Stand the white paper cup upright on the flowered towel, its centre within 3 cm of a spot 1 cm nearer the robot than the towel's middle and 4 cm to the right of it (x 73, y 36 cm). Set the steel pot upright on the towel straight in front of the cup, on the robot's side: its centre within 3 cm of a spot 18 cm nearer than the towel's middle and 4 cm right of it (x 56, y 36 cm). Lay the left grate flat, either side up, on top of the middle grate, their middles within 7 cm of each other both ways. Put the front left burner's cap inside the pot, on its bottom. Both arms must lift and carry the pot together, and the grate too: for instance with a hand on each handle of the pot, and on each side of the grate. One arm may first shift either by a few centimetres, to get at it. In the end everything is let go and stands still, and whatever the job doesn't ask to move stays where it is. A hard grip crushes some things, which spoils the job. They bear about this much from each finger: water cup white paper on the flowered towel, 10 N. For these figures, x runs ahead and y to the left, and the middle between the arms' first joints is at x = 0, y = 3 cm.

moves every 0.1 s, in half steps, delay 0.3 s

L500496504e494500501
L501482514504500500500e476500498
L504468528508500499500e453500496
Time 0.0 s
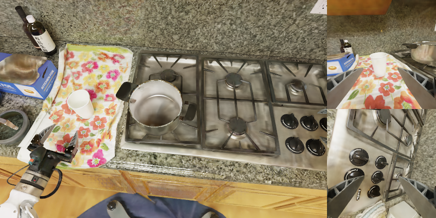C559 R634663334486583554484444581085e593603232 L413667330525507597596508475084e440684198

L509468537508500499500e433496496
L516474543504502498500e417490495
L522490542500502496500e407484496
L524512540494500497500e405476496
L523540536486500497500e405470496
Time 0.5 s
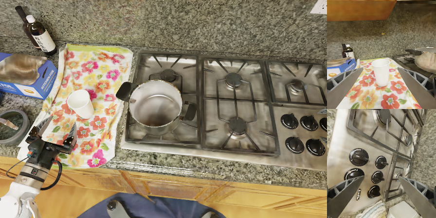C559 R634663334486583554484444581085e593603232 L413659338523501597597507477084e427682198

L519562529480498498500e410464500
L510578517478496500500e420462499
L505580508478496502500e434464500
L498570502480496502500e452470502
L500546498486498501500e472482502
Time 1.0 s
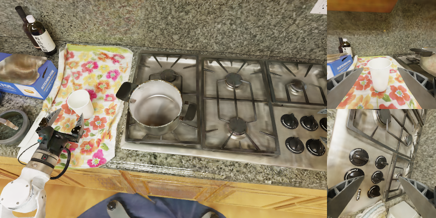C559 R634663334486583554484444581085e593603232 L416668347520511597598501480084e406676197

L502522498494500501500e488492501
L502508500
L500504500
hold
hold
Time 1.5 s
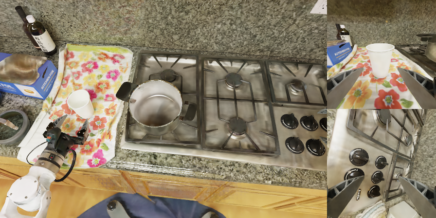C559 R634663334486583554484444581085e593603232 L415677347518520596598500482084e398671198

hold
L504506520
L508510542
L511512563
L515514575
L514512565
L512510551
